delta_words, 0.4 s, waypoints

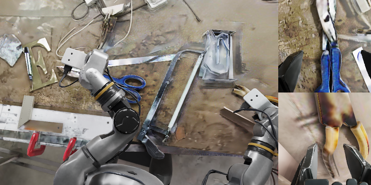R 431 783 83, 29 92 25, 71 -38 59, 36. L -161 721 203, -30 95 9, 34 2 94, 78. Camera 802, 0 98 18, 100 0 0

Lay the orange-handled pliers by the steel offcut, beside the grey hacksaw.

R left 2 down 5 away 4 tipnear 1 ccw 1 close 5 L left 56 up 26 away 12 cw 5 tipright 2 open 1
